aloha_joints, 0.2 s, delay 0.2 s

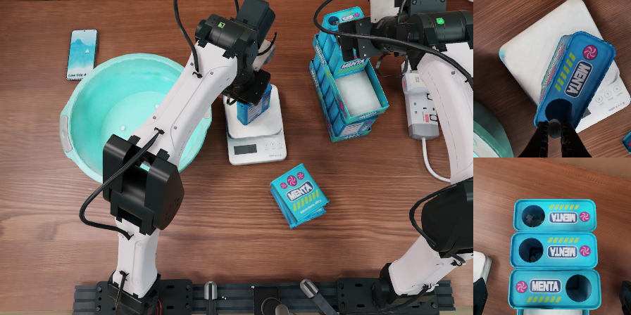R joints 5 106 103 -51 -7 -10, 481 -191 239, 57 17 -80, 28 -96 0, 88. L joints -29 123 116 -73 0 0, 400 36 157, 15 -10 -98, -47 -88 2, 8. Camera 25 43 903, 30 1 -95, -1 -100 -2
[-0.506, 2.146, 2.024, -1.281, 0.000, -0.001, 0.09, 0.089, 1.848, 1.795, -0.881, -0.127, -0.167, 1.00]

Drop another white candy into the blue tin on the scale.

[-0.523, 2.147, 2.017, -1.271, -0.015, -0.012, 0.00, 0.089, 1.848, 1.795, -0.881, -0.127, -0.167, 1.00]
